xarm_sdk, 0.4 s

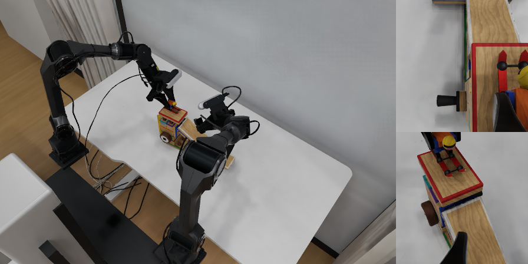R 359 -71 268, 22 78 -58, 96 -28 0, 77. L 338 95 241, 8 -49 -87, -98 -18 1, 28. Camera -242 -561 1182, 46 40 -79, 66 -75 0
right.set_servo_cartesian([358.6, -70.9, 267.6, -179.5, -54.2, 73.5])
right.set_gripper_position(654)
left.set_servo_cartesian([338.4, 94.5, 241.2, 179.1, -30.1, -79.0])
left.set_gripper_position(235)

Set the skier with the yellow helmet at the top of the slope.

right.set_servo_cartesian([358.6, -71.0, 267.5, -179.5, -54.2, 73.7])
right.set_gripper_position(658)
left.set_servo_cartesian([338.7, 93.9, 236.4, 179.7, -30.2, -79.3])
left.set_gripper_position(0)
